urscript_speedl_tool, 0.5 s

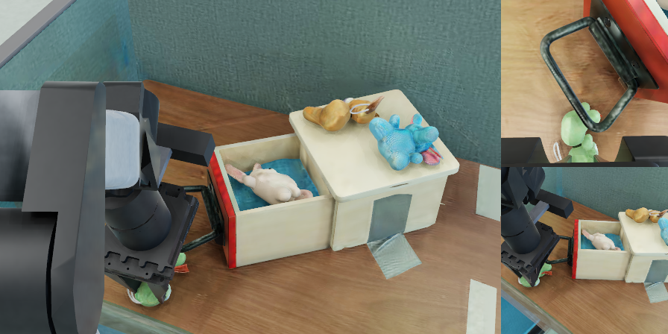R -108 632 468, 12 94 33, 95 -1 -32, 22. Camera 652, 0 69 72, 100 0 0

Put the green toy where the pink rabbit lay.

speedl(in_tool([0.002, -0.063, -0.005, -0.01, -0.01, 0.01]), a=5)
rq_move(195)
